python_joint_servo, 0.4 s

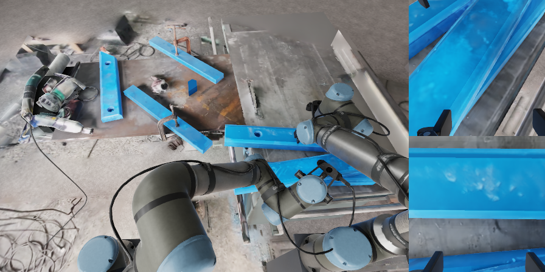R joints -77 -89 -124 -58 91 18, 437 -411 114, 0 0 -100, -10 -99 0, 88. L joints -156 -124 -92 -21 99 -12, 235 -377 123, 35 -45 -82, -79 -62 0, 87. Camera -103 47 995, 56 0 -83, -3 -100 -1
right.servo_j([-1.345, -1.558, -2.159, -1.017, 1.590, 0.320])
right.gripper.move(0.088)
left.servo_j([-2.721, -2.169, -1.606, -0.371, 1.719, -0.209])
left.gripper.move(0.087)

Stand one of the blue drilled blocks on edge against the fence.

right.servo_j([-1.347, -1.602, -2.188, -0.943, 1.590, 0.317])
